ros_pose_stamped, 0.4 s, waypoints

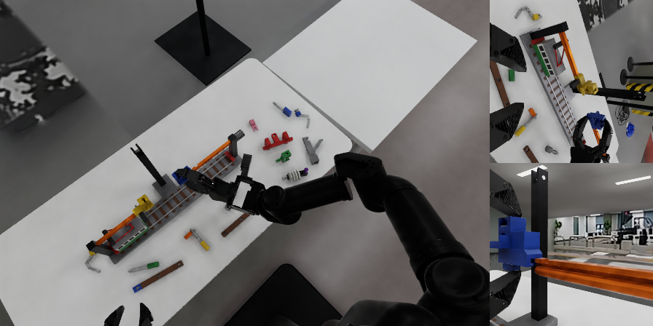R 627 -70 162, 89 46 -1, -1 0 -100, 68. L 394 227 270, 67 -49 -56, -59 -81 1, 38. Camera 242 6 1053, 28 -27 -92, -69 -72 0
right_pose: {position: {x: 0.6266, y: -0.0702, z: 0.1624}, orientation: {x: -0.607, y: 0.372, z: -0.364, w: 0.601}}
right_gripper: {position: 0.0676}
left_pose: {position: {x: 0.3942, y: 0.2274, z: 0.2698}, orientation: {x: 0.841, y: -0.272, z: 0.444, w: 0.147}}
left_gripper: {position: 0.0379}

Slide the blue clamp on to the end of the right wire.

right_pose: {position: {x: 0.6279, y: -0.0789, z: 0.1647}, orientation: {x: -0.606, y: 0.371, z: -0.365, w: 0.601}}
right_gripper: {position: 0.0266}
left_pose: {position: {x: 0.3944, y: 0.2273, z: 0.2700}, orientation: {x: 0.841, y: -0.271, z: 0.444, w: 0.146}}
left_gripper: {position: 0.0382}
